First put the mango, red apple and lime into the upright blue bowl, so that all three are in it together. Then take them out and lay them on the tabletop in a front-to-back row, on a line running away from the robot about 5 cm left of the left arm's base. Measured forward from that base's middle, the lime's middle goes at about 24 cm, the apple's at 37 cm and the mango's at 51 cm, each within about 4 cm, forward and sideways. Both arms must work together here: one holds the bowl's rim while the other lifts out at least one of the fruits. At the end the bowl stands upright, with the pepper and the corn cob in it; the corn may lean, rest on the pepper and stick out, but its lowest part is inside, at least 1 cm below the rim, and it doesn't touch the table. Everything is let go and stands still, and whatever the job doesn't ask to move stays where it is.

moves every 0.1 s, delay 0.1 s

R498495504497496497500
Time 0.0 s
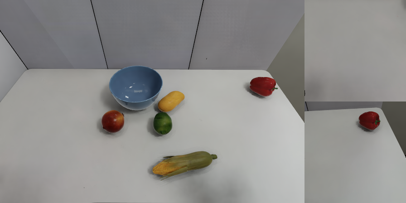C550 R583555275516549586599496484100 L414572274491564576599501511100

R495490508494493494500
R491482518489485488500
R487475526485479483500
R482473537483473480500
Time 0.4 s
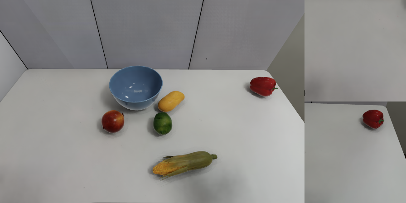C550 R581552279512556582599488494100 L414572274491564576599501511100

R479474545482469479500
R476480552483467480493
R475485555484466480493
R473493558485466482494
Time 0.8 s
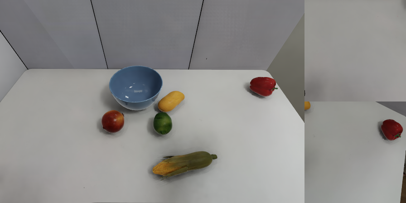C550 R574544294500571571589469532095 L414572274491564576599501511100

R471498559486467483500
R469507559487467485500
R467513558488467486500
R466521556489466488495
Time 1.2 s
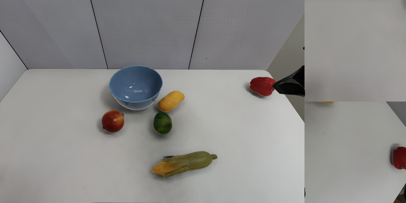C550 R565545313491583555564463567092 L414572274491564576599501511100

R465526555489467489495
R464532551490467491495
R463535549491468492500
R463542544491468493500
